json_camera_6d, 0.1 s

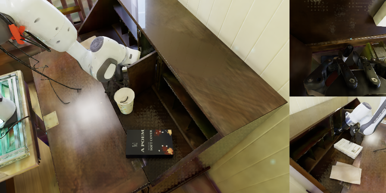R 11 -157 1005, 58 13 81, -39 -82 41, 34. Camera 778, 0 -55 -84
{"arm": {"position": [0.011, -0.157, 1.005], "rotation": [-0.716, 0.553, 0.426, -0.391, -0.823, 0.413], "gripper": 0.034}}

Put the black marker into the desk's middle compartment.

{"arm": {"position": [0.014, -0.156, 1.009], "rotation": [-0.713, 0.553, 0.431, -0.393, -0.824, 0.407], "gripper": 0.033}}
